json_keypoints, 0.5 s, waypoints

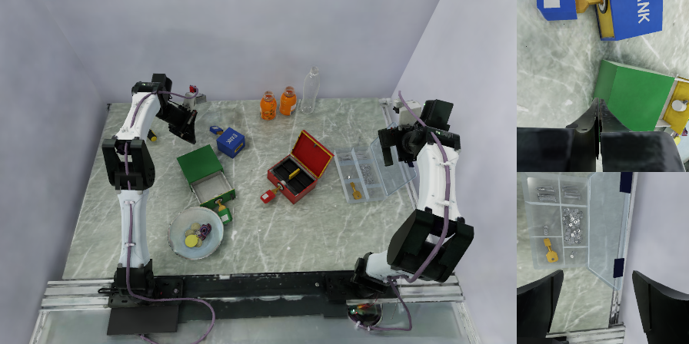R 324 -437 208, 59 -13 -80, 9 -97 23, 84. L 487 199 92, 12 -57 -81, -69 -63 34, 0. Camera -175 -1 952, 52 -2 -85, -3 -100 0
{"right": {"points": [253.7, -421.0, 303.3, 319.6, -386.2, 195.8, 329.3, -487.4, 219.6]}, "left": {"points": [473.1, 267.0, 189.8, 480.0, 192.5, 95.5, 493.9, 205.2, 88.6]}}

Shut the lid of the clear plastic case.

{"right": {"points": [255.3, -442.2, 227.8, 332.3, -425.3, 123.4, 333.1, -522.8, 160.2]}, "left": {"points": [473.2, 267.0, 193.0, 481.2, 192.9, 98.4, 495.1, 205.6, 91.8]}}
